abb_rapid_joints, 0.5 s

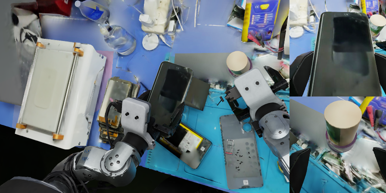R joints -23 -50 31 -13 48 25 -1, 301 -115 44, 69 44 -58, 52 -85 -2, 81. L joints -28 38 -40 -52 -78 42 77, 240 38 128, 81 -24 -53, -28 -96 1, 74. Camera 170 -197 718, 12 43 -90, 10 -90 -42
T_ROB_R: MoveAbsJ [-22.7,-49.5,30.9,-13.2,48.1,25.0,-1.4], vmax, fine, tool0;
T_ROB_R: g_MoveTo 80.5;
T_ROB_L: MoveAbsJ [-27.6,38.4,-39.7,-52.3,-77.5,42.2,76.6], vmax, fine, tool0;
T_ROB_L: g_MoveTo 74.1;

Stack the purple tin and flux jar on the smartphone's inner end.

T_ROB_R: g_MoveTo 81.7;
T_ROB_L: MoveAbsJ [-25.4,38.6,-40.8,-50.9,-73.2,41.0,73.3], vmax, fine, tool0;
T_ROB_L: g_MoveTo 33.0;
